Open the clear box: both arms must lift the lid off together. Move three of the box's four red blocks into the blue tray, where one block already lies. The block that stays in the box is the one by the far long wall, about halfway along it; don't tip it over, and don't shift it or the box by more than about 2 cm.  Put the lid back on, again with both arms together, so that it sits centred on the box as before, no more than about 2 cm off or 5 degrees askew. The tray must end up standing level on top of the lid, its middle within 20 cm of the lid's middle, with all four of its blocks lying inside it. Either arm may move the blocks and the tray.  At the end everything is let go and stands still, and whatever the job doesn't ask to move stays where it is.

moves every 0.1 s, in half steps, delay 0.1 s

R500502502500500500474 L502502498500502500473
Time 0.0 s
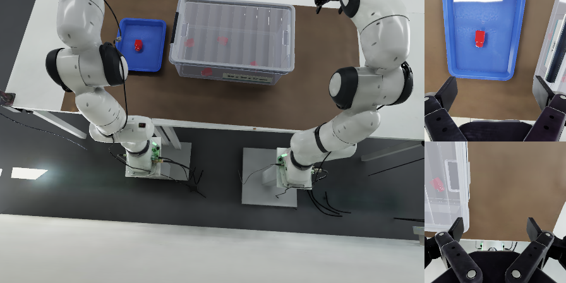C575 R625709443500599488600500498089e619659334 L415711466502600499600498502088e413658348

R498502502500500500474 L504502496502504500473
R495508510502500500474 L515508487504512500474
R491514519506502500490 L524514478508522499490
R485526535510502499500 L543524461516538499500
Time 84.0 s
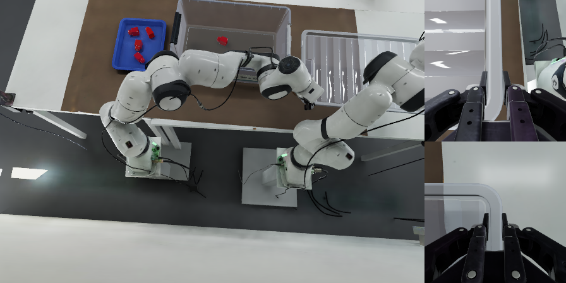C575 R756746432500595530600502491021e655673347 L620749362558582497489503401020e466681351

R433438515 L424426530
R406452525 L397444538
R370466536 L363460547
R345478538 L337472551
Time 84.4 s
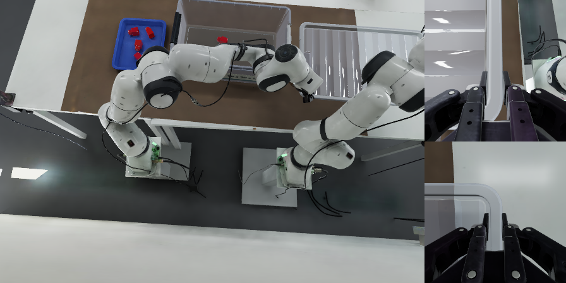C575 R750738436501596529600502491021e651671345 L613740366558581495490501401020e459675351

R329484542 L322484552
R321486540 L311490551506502500490
R318488538 L309494551508500497490
R318488536 L309496549510500497490
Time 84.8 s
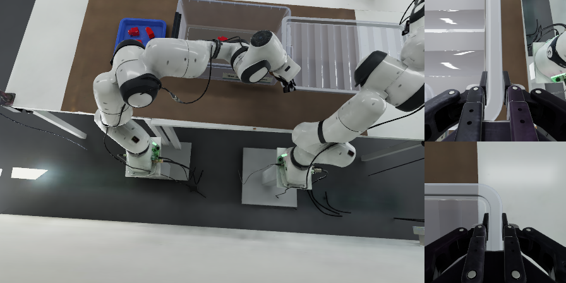C575 R725736446501596527600501492021e640665341 L588737376557581491489498401020e441663344

R320490536 L311496549512500499490
R322492536 L313492549512500499490
R324494536 L315488549510500499490
R326492538 L317484550508498497490
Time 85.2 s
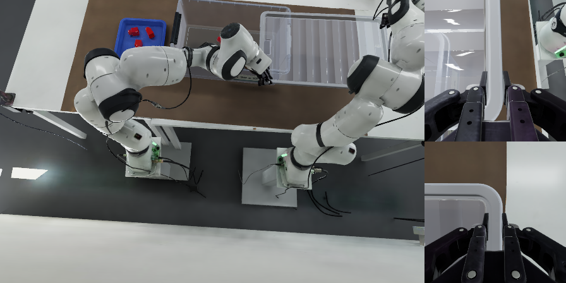C575 R703736454501596528600501492021e633661337 L566739383557582492488499401020e429657332

R328492538 L319484550508498497490
R330490537 L321482548506498496490
R331490539 L325482546506498496490
R333490539 L327482546506498494490
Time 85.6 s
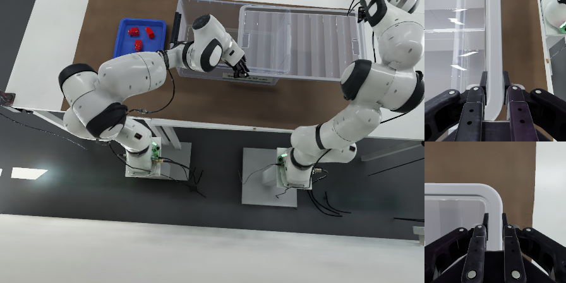C575 R678736462501596527600502491021e628660335 L541739392556583494488500401020e419656319

R333490541 L331482543503498492490
R335490543 L335482541503498492490
R337490543 L337482539503498490490
R337490547 L339480539505498492490
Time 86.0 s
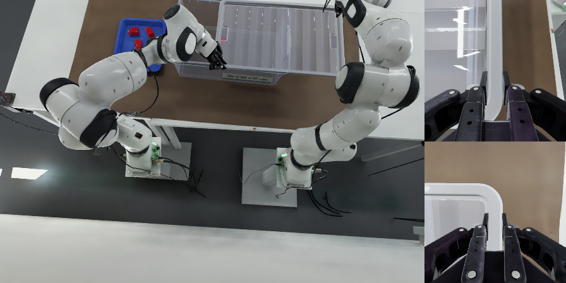C575 R651737470501596527600502490021e623659336 L513739402555583494489500401020e411657310

R338490553 L341480541505500492490
R336490561 L343478542505500492490
R345494564 L355480539505498492490
R353498568 L366482537505498492490
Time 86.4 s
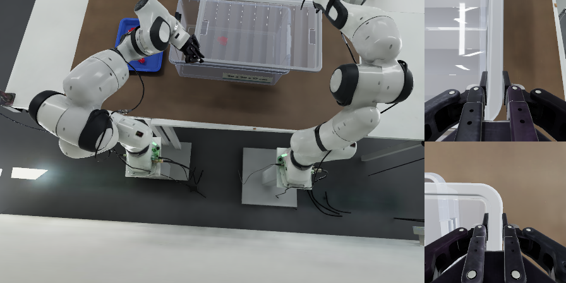C575 R630736475501596528599502489021e620660338 L491739410555583494489500401020e407658306

R376502562 L392484527505498492490
R396504554 L411486519505500492490
R427504544 L442486509505500492490
R449502536 L462488503505500492490
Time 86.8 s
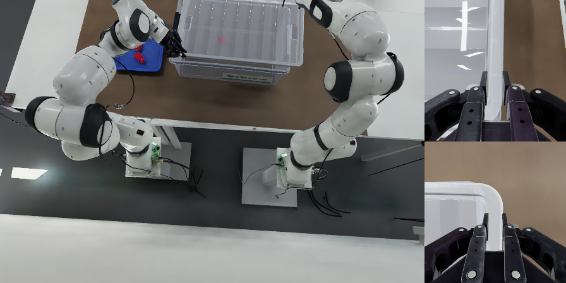C575 R610738482500596528599503490021e617662343 L471739416555583494490500401020e406658306

R470500526 L484486495505502492490
R484498521 L495486492505502492490
R489496517 L501486490505502492490
R491494517 L501484490505502492490
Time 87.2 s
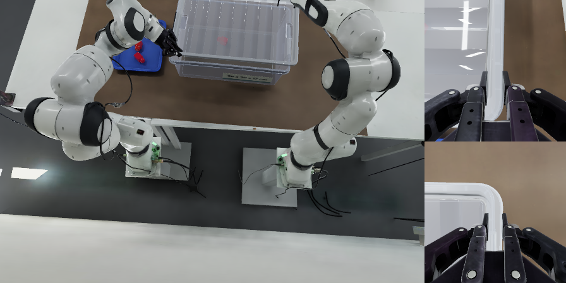C575 R607739483500596528599503490021e616663346 L469740417555583495491500400020e406658306

R491494517 L501484490505502492490
R491494517 L501484490505502492490
R491494517 L501484490505502492490
R491494517 L501484490505502492490
R491494515 L503484490505502492490
R495496512 L505486488506502494490
R499500508 L507488487504502494490
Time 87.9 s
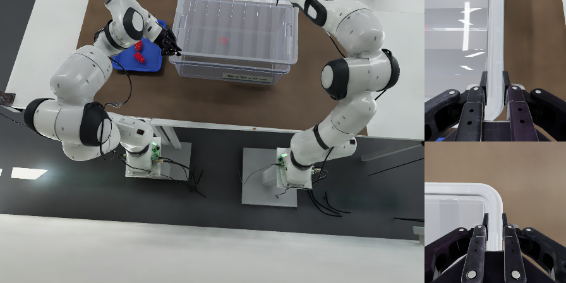C575 R606738484501596528600502491021e616663346 L468739418556583496490501400020e405658305

R502500506 L509490487504502494490
R504500506 L509492489502502494490
R504498506 L509492489502502494490
R504498506 L509492489
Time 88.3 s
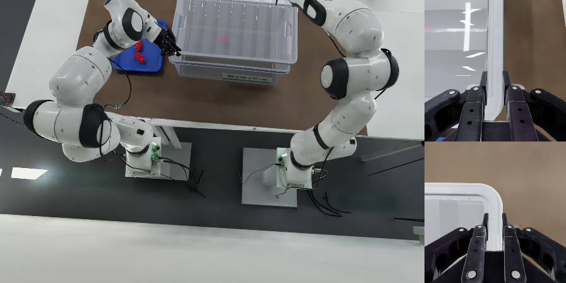C575 R606738485501596528600502491021e616664347 L468739417556583496490502400020e405658304

R504498504 L509492489
R504500504 L509492489
R504500504 L509494489
R504500504 L507494491
R502500504 L506494494
R502500504 L506496494
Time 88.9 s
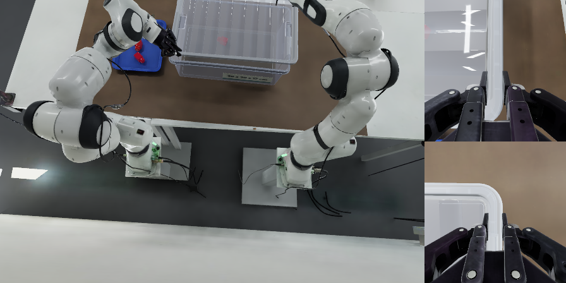C575 R606738485501596528600502491021e616664347 L468738417558582496490502401020e405658304

R502500504 L506496496
R502498504 L504496496
R502498504 L504498496
R500498504 L504498496
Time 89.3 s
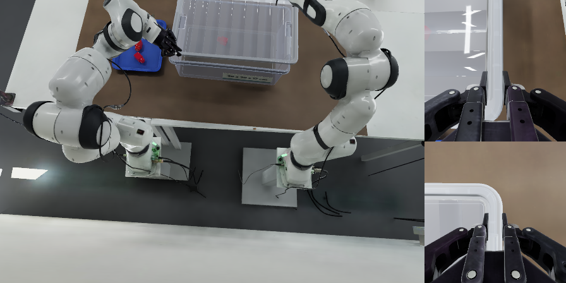C575 R606738485501596528600501491021e616664347 L469738417558581496490502401020e405658304

R500498504 L504498496
R500498504 L504498496
R502500504 L504498496
L504500496
R502504504 L504506494
R502508504 L504510494
R502516504 L504520496
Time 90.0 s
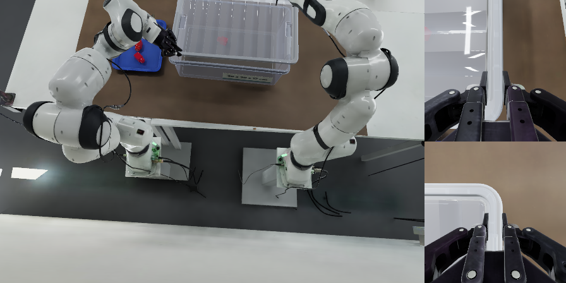C575 R606738485501596528600501491021e616664347 L469738416559581496490503401020e405658304

R502522504 L504528496
R502528504 L502538498
R504534504 L502544500
R506538502 L502550502
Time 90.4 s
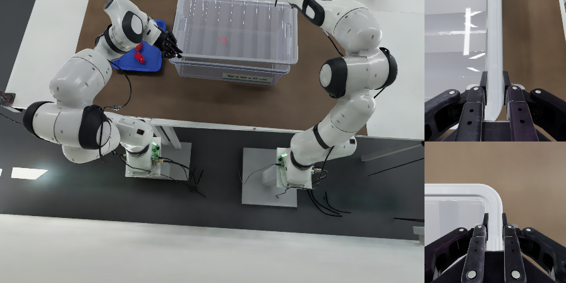C575 R606741485501596527600501491021e616665348 L469740415559580496490502401020e405658303

R508538499 L504552504
R510536499 L504550506
R512534499 L505550508
R512530499 L503546510
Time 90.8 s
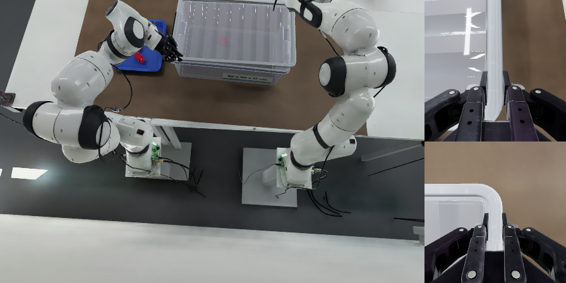C575 R605747485501596527600502491021e616665350 L469745414560580496490503401020e405658304

R512526499 L503544512
R514518499 L503536514
R514514499 L505530514
R514508499 L505524514
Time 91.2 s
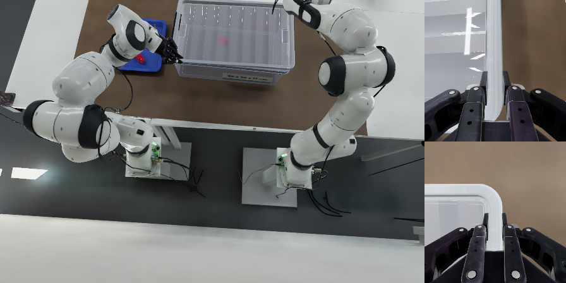C575 R605751485501596527600502491021e616666350 L469749414560580497490503401020e405658304

R514506499 L505522512
R514506499 L505522512
R514506499 L505522512
R514504499 L505522512
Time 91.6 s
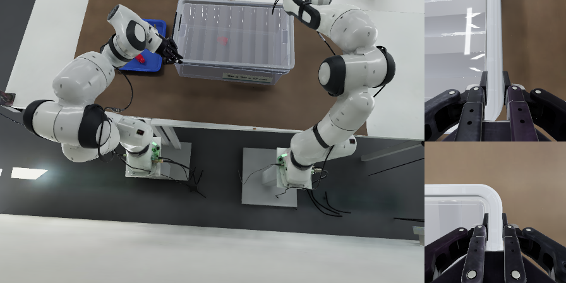C575 R605751485500596527600502491021e616666350 L469749414560580497490504401020e405658304

R512498497 L503522512
R512498495 L503520510
R510498493 L501516508
R510498493 L500512506
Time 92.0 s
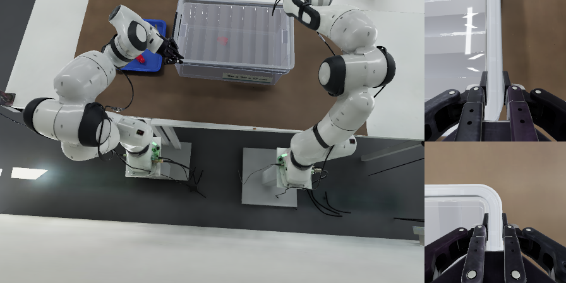C575 R606752486501596529599502490021e616666350 L469750415559580497490504401020e405658306

R507498491 L498510504
R505498492 L498510502
R505498492 L498506502
R505498492
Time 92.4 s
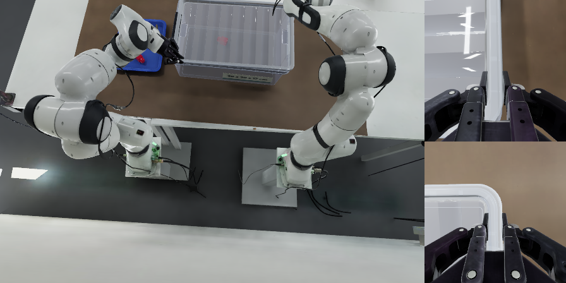C575 R606752486501596529599502490021e616666350 L470751416559581496489503401020e405657307

R505498492
R505498492
R503498492
R503498492
R504498494
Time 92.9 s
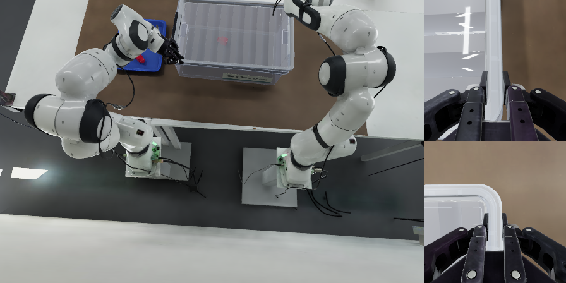C575 R606752486501596529599502489021e616665350 L470752416559581496489503401020e406657308

R502498494 L496498500
R502498494 L496498500
R502498494 L496498500
R502498494 L496498500
R502498494 L496498500
R502498496 L496498500
R502498496 L496498500
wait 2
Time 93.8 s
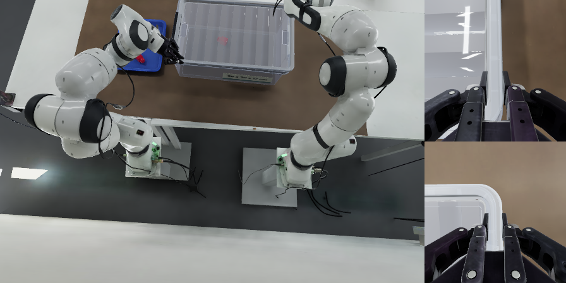C575 R606752485501596529599502489021e616665349 L470752416559581496489503401020e406657308

hold
hold
R500498500500498500535 L498496500500498500535
R500498500500498500535 L498496500500498500535
R500498500500498500535 L500496500500498500535
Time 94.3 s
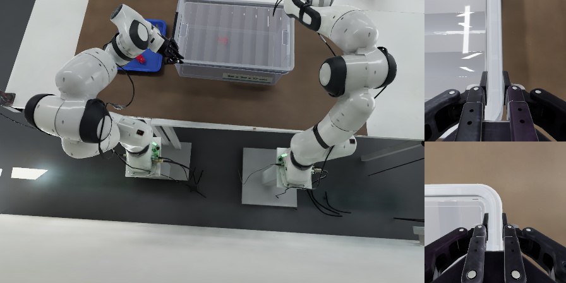C575 R607752485501596529599502489025e616665349 L469752416558581496489503401024e406657308

R498498500500498500525 L500498498500500500526
R494500500498496500513 L500498496500500500513
R492500499 L500496494
R492488499 L496482496500498500500
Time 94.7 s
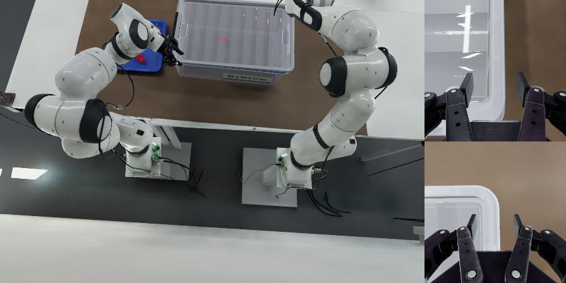C575 R608751485502595530599502489056e616665349 L469751417558581497490503401055e406657308

R492474499 L492468499500496500500
R500454494 L473452508496488504500
R506438494 L455442512494480506500
R521426484 L424440524491468511500
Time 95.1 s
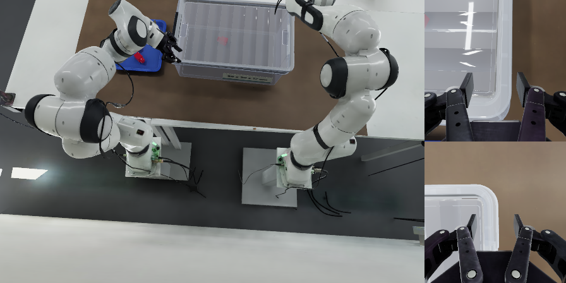C575 R608747484502595530599501489056e616664347 L467747420556583499495502400055e406657308

R532422477 L402442532489458515500
R549428464 L377464544485446517500
R561436455 L362484553481438520500
R572446444498498506500 L354514558477434518500
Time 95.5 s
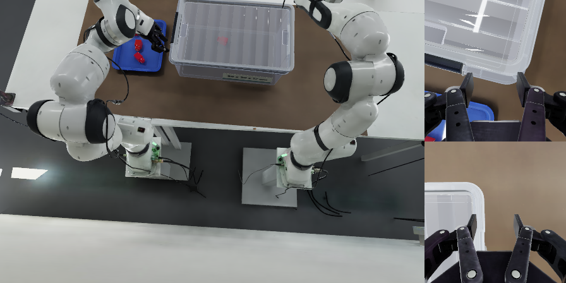C575 R618733480505595530599499489056e618661340 L447740430545589509525497403055e409657307

R577458434499498508500 L355534564473434516500
R577464428497496508500 L357560573469436514500
R574466424497496508500 L360578583467436513500
R563470433499496510500 L361590591467436509500
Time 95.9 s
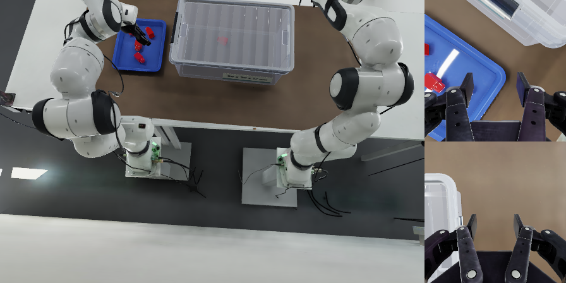C575 R632726472506595529599497489056e619658332 L426743437534593512555491417055e411657312

R551474440499496510500 L361596595466438507500
R534482453499496510500 L359598595466438503500
R521486464499496510500 L359598593466438501500
R502494480499496510500 L361596593468440499500
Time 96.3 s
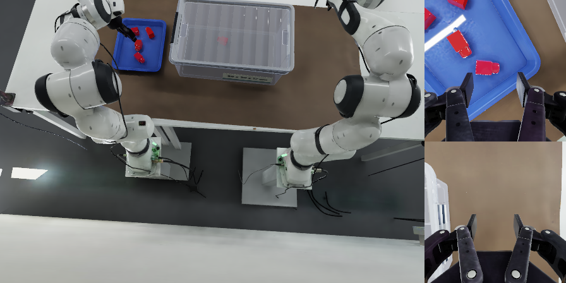C575 R644722463506596529599497488056e620656325 L403755450527596507580482443055e410656332

R493498490499496510500 L363594591467442495500
R484502497499496510500 L378584582469448492500
R480504502501494510500 L391576573471454490500
R480502502501494510500 L420558558477464490500
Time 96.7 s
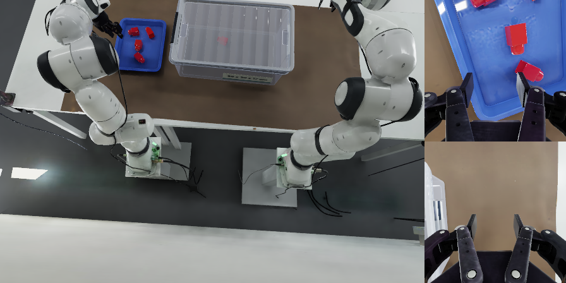C575 R646721460506596529599497488056e620656323 L379770463525597501594476478055e404662356

R480502504501496510500 L444544549483472489500
R480500504501496510500 L473528534489482489500
R480500504501496510500 L494514523495488488500
R480502504501496510500 L509506511497494488500
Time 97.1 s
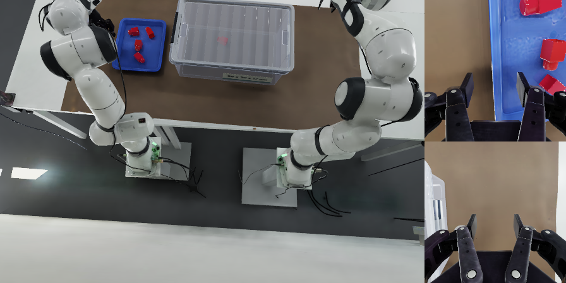C575 R646721460506596529599497489056e620656323 L369776469526597498596474492055e400667368

R480502504501496510500 L516500505499496488500
R480502504501496510500 L518500501499498488500
R480500504501496510500 L518500501499500490500
R480500504501496510500 L516502499499500490500
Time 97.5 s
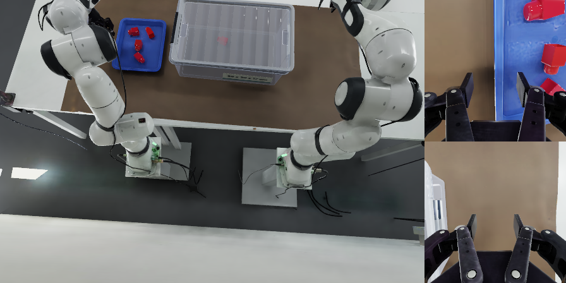C575 R646721460505596529599498489056e620656323 L369776469526596498596474493055e399668369

R486500503501496508500 L518502499499500490500
R488500503501498508500 L518504499499500490500
R488500503501498508500 L518504499499500490500
R488500503500498506500 L518504499499500490500
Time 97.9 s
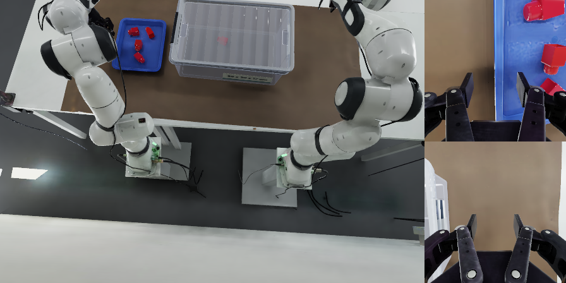C575 R645721460504596529599499489056e620656323 L369776470526596498596474493055e399668369

R488500503500498506500 L518504499499500490500
R488500503500498506500 L518504499499500490500
R488500503500498506500 L512504499499500492500
R488500503500498506500 L506504500
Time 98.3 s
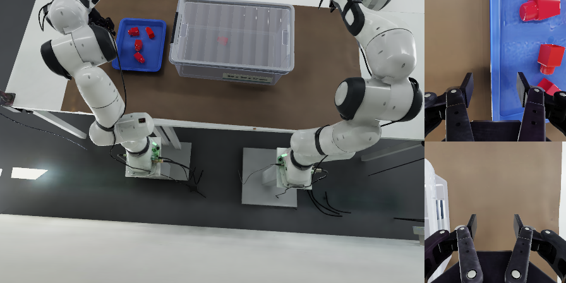C575 R645721460504596529599499489056e621656323 L371776469529596498595471494055e399668369

R488500503500498506500
R490500503
R492500503
R496500502
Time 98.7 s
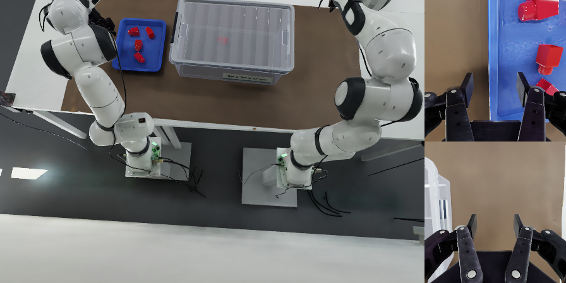C575 R644721460502596529599501490056e621656323 L371776469530595497595470495055e399669369

hold
hold
hold
hold
